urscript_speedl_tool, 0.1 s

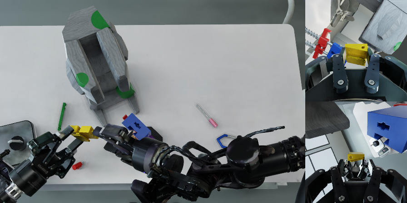R -117 792 136, -81 46 35, 31 86 -41, 59. L -194 826 148, 69 10 72, -32 -85 42, 44. Camera 1183, 0 96 28, 100 0 0

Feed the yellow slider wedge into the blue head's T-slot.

speedl(in_tool([0.006, -0.001, 0.055, 0.00, 0.00, 0.00]), a=5) # right
rq_move(81) # right
speedl(in_tool([0.000, 0.000, 0.000, 0.00, 0.00, 0.00]), a=5) # left
rq_move(255) # left
